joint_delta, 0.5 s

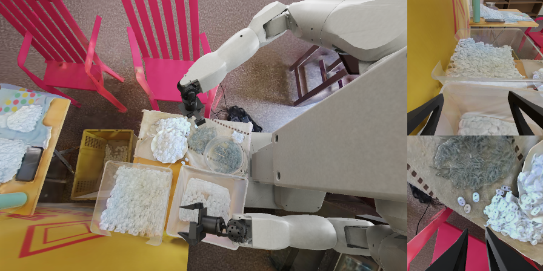R joints -21 -52 46 107 30 -9 81, 440 -219 97, -6 14 -99, 86 52 2, 24. L joints -31 3 2 -126 4 26 0, 446 240 180, 93 -1 -36, -1 -100 1, 89. Camera 371 77 875, 1 -24 -97, -100 -5 0

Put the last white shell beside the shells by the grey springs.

R490486517505482496500501
